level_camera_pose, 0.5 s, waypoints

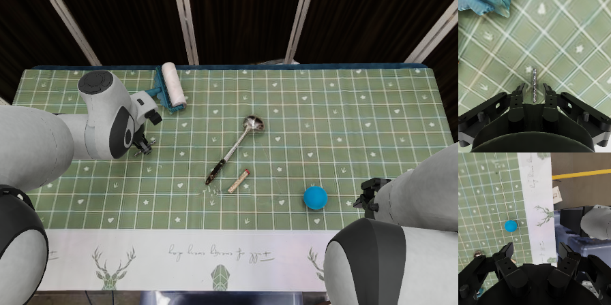R 223 550 68, 0 100 -2, -12 -2 -99, 85. L -273 827 354, 0 100 0, 64 0 -77, 35. Camera 853, -2 93 37, 100 2 0
R556638267500600498488498401085 L432707339500600500564500423035

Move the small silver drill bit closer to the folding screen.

L432690338500600499564500423084
